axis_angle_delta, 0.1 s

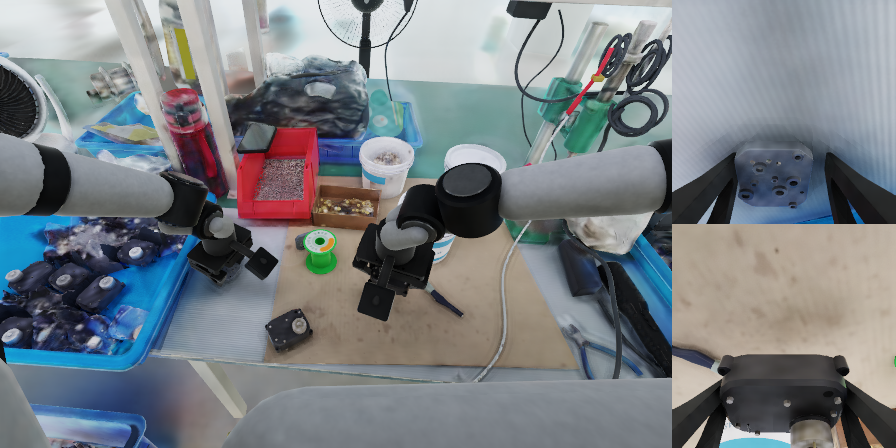R 391 -37 81, 16 -7 -99, 40 92 0, 68. L 461 272 10, 5 12 -99, -90 45 1, 53. Base. Camera 63 59 546, 70 -1 -72, -2 -100 -1

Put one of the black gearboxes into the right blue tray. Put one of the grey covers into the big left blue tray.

right position: 0.0 0.0 0.0; rotation: 0.41 -0.85 0.34 0.1; gripper: 2.6
left position: 0.1 0.0 0.0; rotation: -0.49 -0.87 -0.02 0.2; gripper: 1.1
base: 0.0 0.0 0.0
